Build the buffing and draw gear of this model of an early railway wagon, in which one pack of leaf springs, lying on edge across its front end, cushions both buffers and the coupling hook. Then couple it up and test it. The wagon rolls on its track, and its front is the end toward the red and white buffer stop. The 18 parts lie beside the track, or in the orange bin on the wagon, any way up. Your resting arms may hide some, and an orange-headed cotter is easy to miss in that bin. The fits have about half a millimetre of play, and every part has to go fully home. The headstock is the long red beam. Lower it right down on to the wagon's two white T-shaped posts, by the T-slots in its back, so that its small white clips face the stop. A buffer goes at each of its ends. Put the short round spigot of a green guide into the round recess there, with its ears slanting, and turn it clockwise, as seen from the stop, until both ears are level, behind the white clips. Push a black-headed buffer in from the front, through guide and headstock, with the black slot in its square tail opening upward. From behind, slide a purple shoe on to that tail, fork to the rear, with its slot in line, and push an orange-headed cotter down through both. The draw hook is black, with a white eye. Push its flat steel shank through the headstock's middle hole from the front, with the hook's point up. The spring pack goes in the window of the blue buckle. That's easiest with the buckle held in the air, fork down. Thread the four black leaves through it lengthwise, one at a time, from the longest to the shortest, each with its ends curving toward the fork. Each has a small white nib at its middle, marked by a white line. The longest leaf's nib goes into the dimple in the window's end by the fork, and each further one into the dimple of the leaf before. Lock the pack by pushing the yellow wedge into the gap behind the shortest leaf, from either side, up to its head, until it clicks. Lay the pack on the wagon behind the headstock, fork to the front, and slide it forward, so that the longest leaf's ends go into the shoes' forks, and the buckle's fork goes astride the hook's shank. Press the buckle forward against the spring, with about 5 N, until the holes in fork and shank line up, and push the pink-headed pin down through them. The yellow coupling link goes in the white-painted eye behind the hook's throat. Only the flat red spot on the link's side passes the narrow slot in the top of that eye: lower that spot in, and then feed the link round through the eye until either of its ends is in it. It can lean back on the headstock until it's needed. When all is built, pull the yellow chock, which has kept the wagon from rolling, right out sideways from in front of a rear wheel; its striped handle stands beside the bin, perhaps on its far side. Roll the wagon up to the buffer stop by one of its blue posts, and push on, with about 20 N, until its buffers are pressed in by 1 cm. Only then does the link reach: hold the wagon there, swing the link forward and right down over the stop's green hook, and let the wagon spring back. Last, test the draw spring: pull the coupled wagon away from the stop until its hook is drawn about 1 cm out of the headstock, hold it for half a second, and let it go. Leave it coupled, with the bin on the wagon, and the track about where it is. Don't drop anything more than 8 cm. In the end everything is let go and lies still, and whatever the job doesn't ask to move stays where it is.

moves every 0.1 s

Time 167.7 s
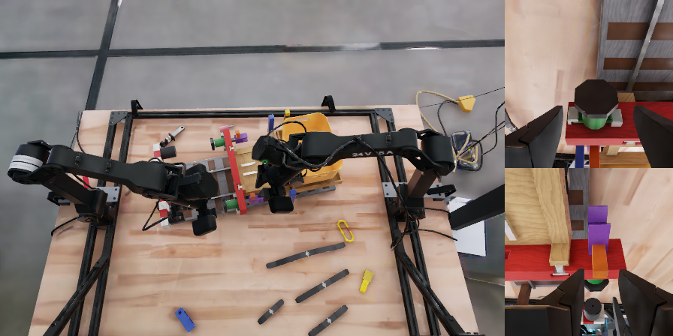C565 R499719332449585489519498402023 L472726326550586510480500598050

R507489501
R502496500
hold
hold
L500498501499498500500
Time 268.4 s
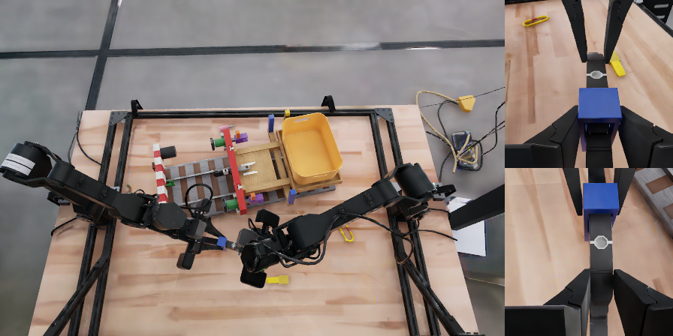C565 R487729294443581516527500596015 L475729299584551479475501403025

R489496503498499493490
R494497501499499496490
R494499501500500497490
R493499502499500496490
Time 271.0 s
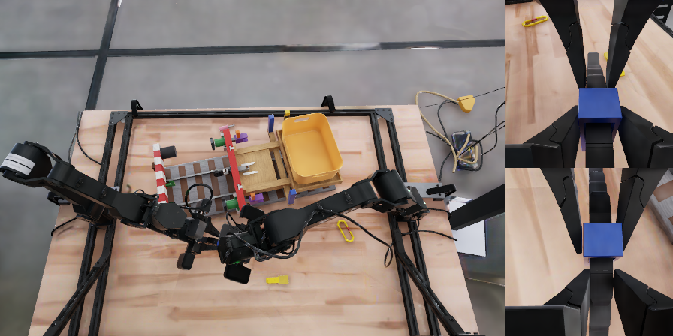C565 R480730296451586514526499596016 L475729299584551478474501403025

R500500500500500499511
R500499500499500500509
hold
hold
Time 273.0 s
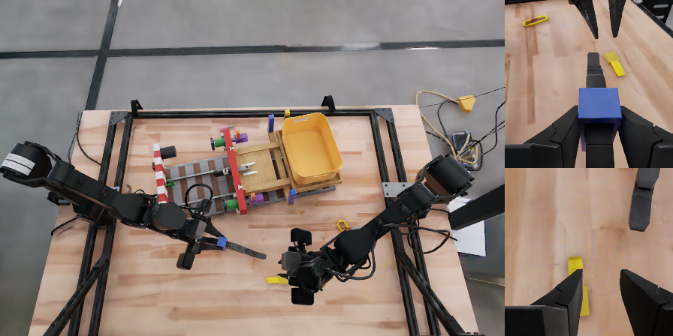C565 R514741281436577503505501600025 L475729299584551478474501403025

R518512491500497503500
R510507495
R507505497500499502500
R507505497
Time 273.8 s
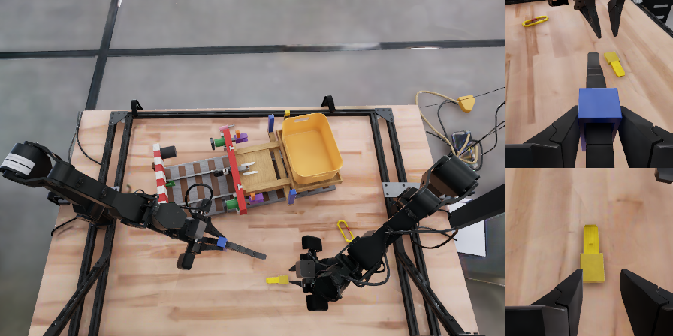C565 R521746278433574500500500600025 L475729299584551478474501403025

R505503498500499501500
R504503499
R504503499
R503502499500499501500
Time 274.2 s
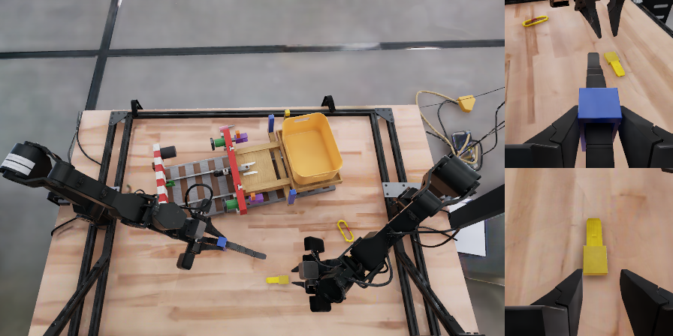C565 R522747277432573500499500600025 L475729299584551478474501403025

R502501499
hold
hold
hold
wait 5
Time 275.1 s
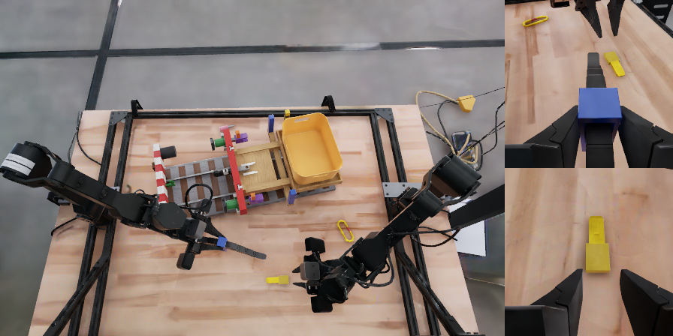C565 R523747277432573499499500600025 L475729299584551478474501403025

R493506500500501500513
R487513500500501499513
R483516500500500500509
R484515499
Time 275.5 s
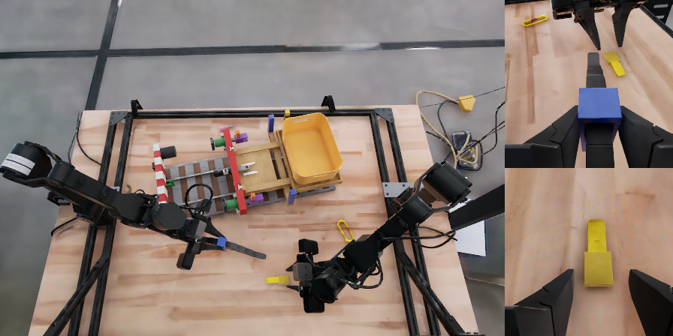C565 R518752277432573499499500600038 L475729299584551478474501403025

R489511500
R493507500
R496502500
hold
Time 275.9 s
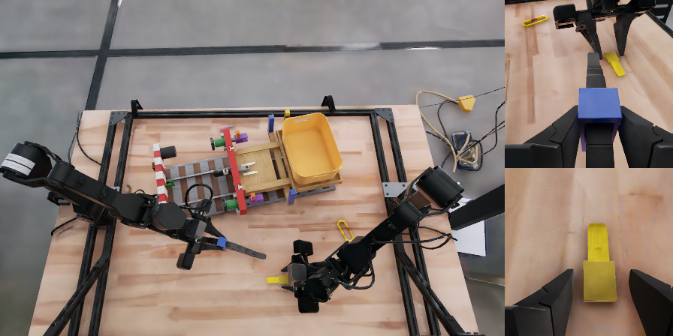C565 R516755277432573499499500600038 L475729299584551478474501403025

hold
hold
R500500499500500500461
R500500499500500500461
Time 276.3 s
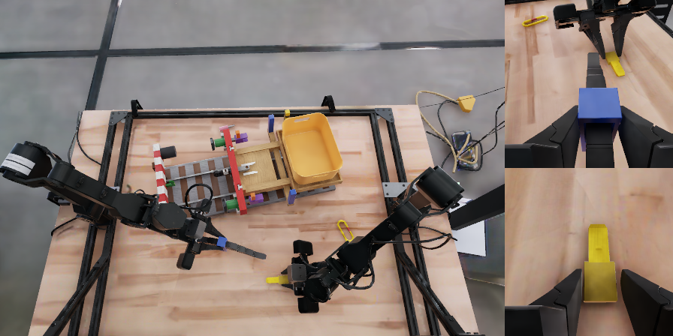C565 R516754277432573499499500600024 L475729299584551478474501403025

R500500500500500500474
R500501501500501500478
R500500500500500500478
R500500500500500500478
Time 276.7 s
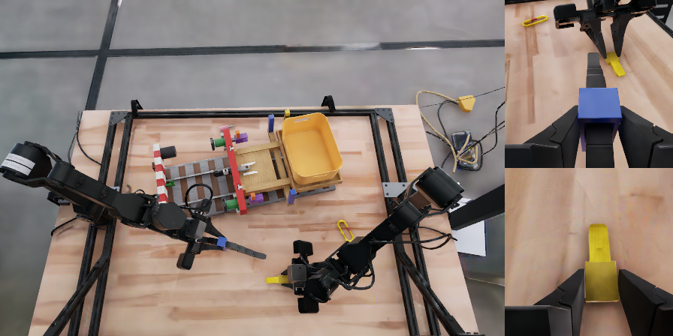C565 R516754277432573499499500600022 L475729299584551478474501403025

R500497500
R500495500
R500488500
R500484500
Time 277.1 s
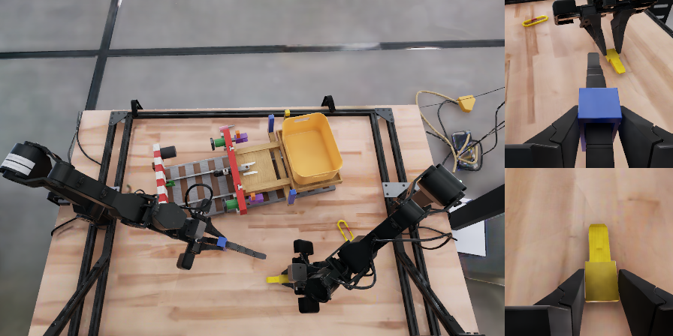C565 R516752277432573499499500600022 L475729299584551478474501403025

R500479500
R501477500
R500484500
R500494500
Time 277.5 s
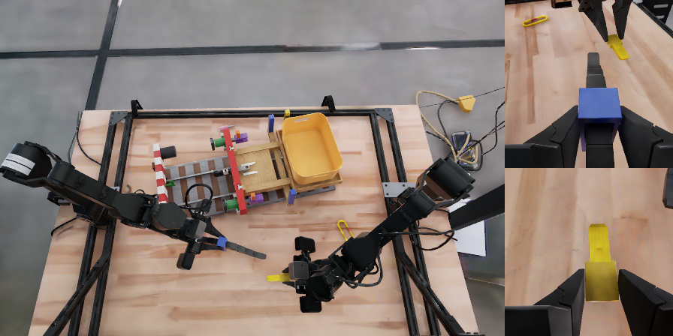C565 R516745277432573499499500600022 L475729299584551478474501403025

hold
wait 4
R500489499
R501479500
R501473500
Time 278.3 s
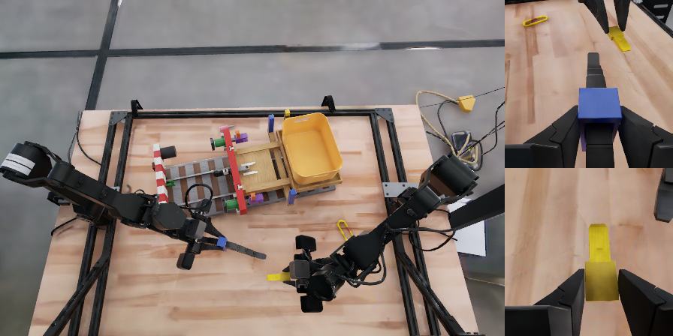C565 R516739277432573499499500600022 L475729299584551478474501403025

R500473500
R500473500
R500473500
R501484501
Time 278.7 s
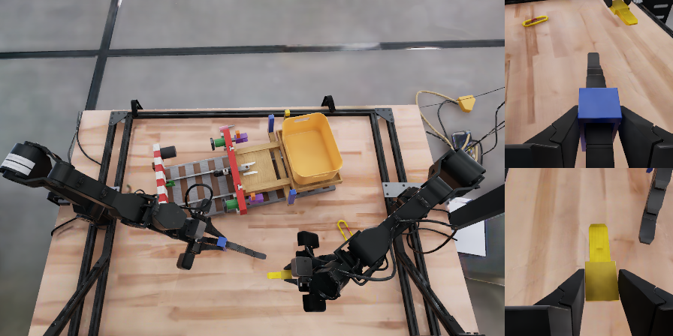C565 R516729277432573499499500600022 L475729299584551478474501403025

R500495501
hold
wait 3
R485498508500505501490
R451494529501516503490
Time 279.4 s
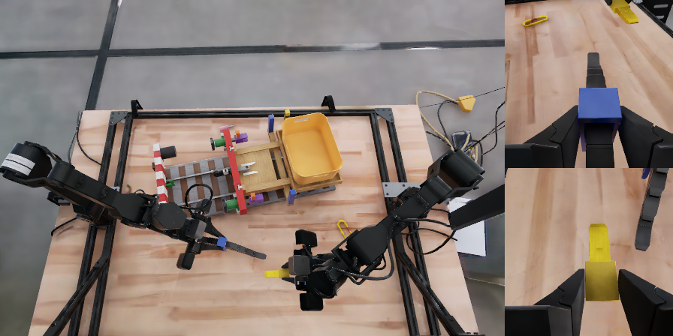C565 R511728279431572503504500600022 L475729299584551478474501403025

R425492550502525506490
R436495549502522506490
R470498525501510503490
R494500504
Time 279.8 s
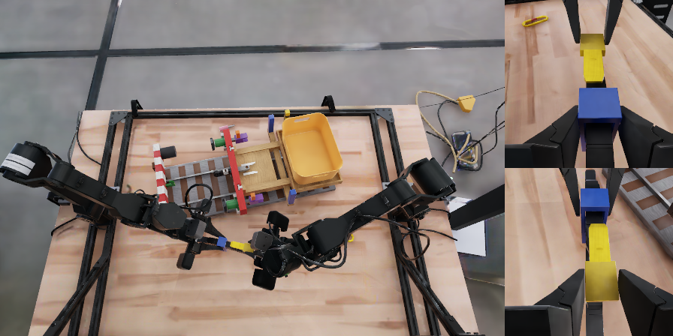C565 R492727294430568520527499596022 L475729299584551478474501403025

hold
hold
hold
hold
R496500501499501499490
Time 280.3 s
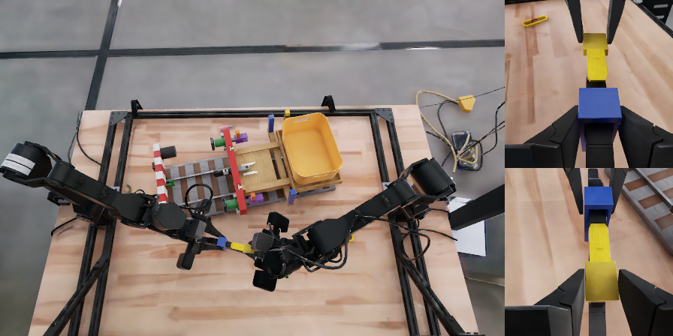C565 R491727293430568520527499596022 L475729299584551478474501403025

R491500502498501498490
R490499503
R492499502
R493500502
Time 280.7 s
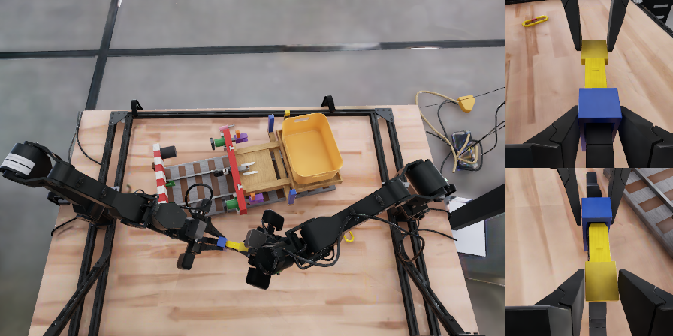C565 R488727294431570520528501596022 L475729299584551478474501403025

R493500501
R490499502
R488498503
R492499502
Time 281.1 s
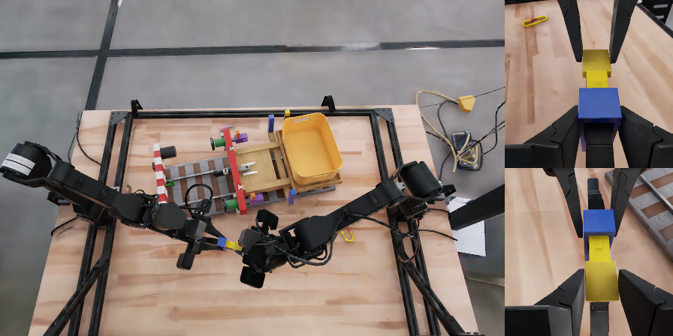C565 R485727295431570519528500596022 L475729299583551478474501403025

R493500502
R492499502
R492499502
R495499501
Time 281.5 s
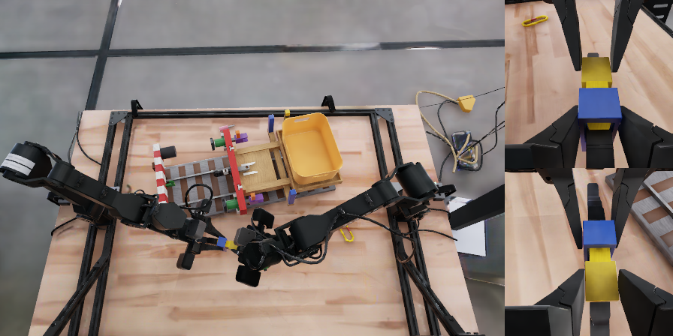C565 R482727296431570519528500596022 L475729299583551478474501403025

R496499501
R495499502
R494499502
R494499502
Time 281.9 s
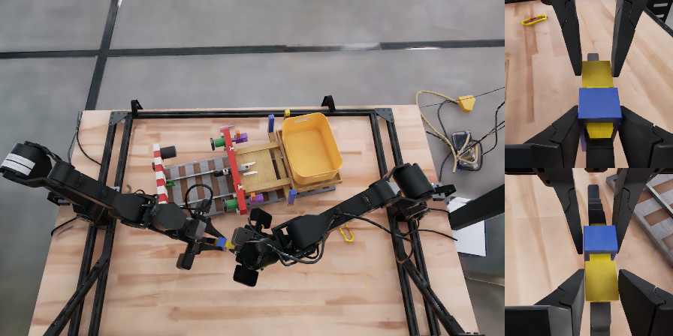C565 R481727296432570519527500596022 L475729299583551478474501403025

R494499502
R495499502
R497499502
R498498502
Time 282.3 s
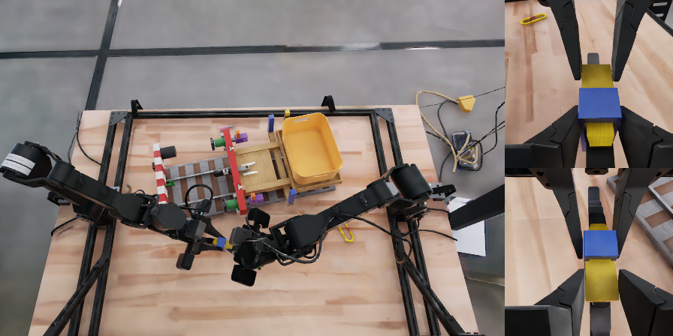C565 R480727296432571519527500596022 L475730299583551478474501403025

R499498501
R499498501
R499499501
R499499501
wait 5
R498500501
R496499501
R497499501
R498499501
R498498501
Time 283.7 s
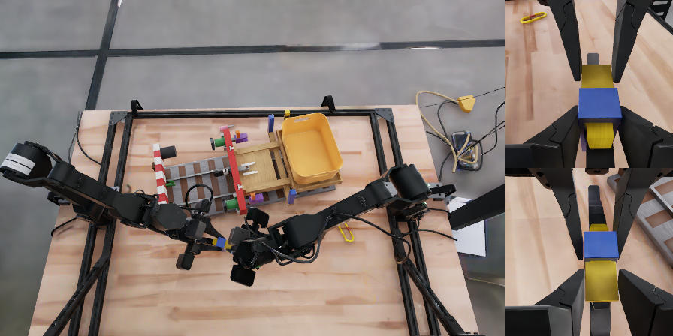C565 R479728296432571519527500596022 L474730299583552478474501403025

R498498501
R498498501
R498498501
R499499501
R498498501
R498498501
R498498501
R499499501
R499499501
R498498501 L501499500
R498498501500500501514
R499498501500500501511
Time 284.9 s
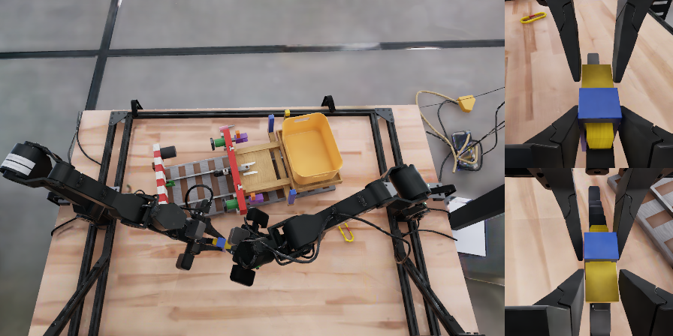C565 R478727297431570519527500596028 L475729299583551478474501403025

R499498501500501501509 L501499500
hold
R501502498
hold
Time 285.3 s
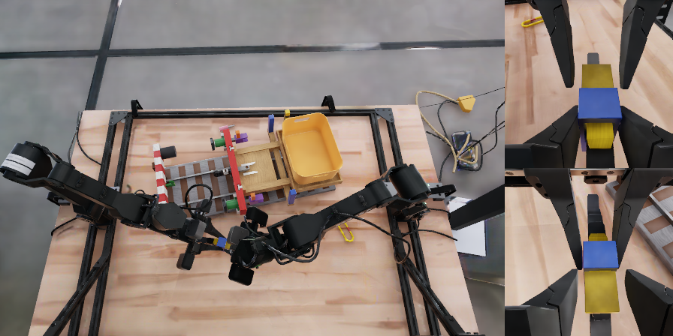C565 R478727297431570520528500596032 L475729299584550478474501403025

R506495499
R513489497
R516485496
R516485496
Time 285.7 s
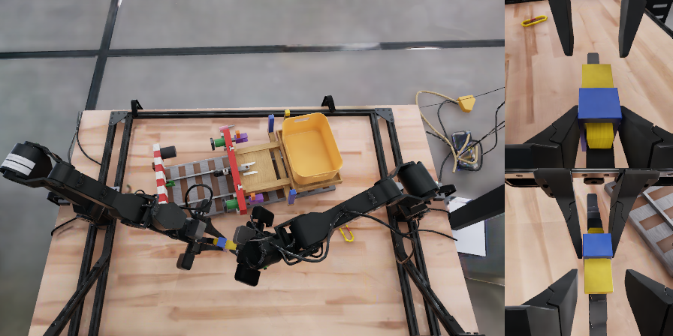C565 R483722295431570520528500596032 L475729299583551478474501403025

R509492497
R503498499
hold
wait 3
L500498494502506498490
